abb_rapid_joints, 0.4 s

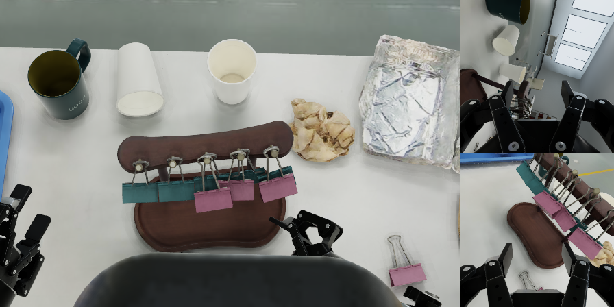R joints 11 -26 30 103 15 -23 3, 287 -51 162, 52 60 -61, 84 -49 24, 68. L joints 27 21 -74 -96 -127 13 18, 320 249 213, 92 -31 -22, 28 16 95, 67. Camera 48 -13 1149, 35 1 -94, 2 -100 0
T_ROB_R: MoveAbsJ [10.7,-25.8,30.1,103.5,14.8,-23.4,3.4], vmax, fine, tool0;
T_ROB_R: g_MoveTo 67.6;
T_ROB_L: MoveAbsJ [26.7,20.6,-74.1,-95.8,-126.7,13.1,17.5], vmax, fine, tool0;
T_ROB_L: g_MoveTo 67.5;

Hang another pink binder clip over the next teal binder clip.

T_ROB_R: MoveAbsJ [16.6,-31.6,27.9,93.0,16.2,-13.2,-11.7], vmax, fine, tool0;
T_ROB_R: g_MoveTo 68.3;
